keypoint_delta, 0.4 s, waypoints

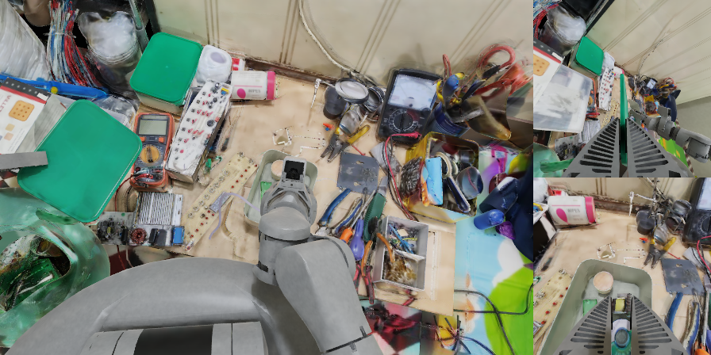R 111 783 270, 17 83 54, 98 -9 -16, 31. L -307 544 221, 75 53 39, 63 -75 -20, 9. Camera 835, 7 94 35, 100 -7 0

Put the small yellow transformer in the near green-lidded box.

R500517501507498501494499503 L500500500494507502505494499
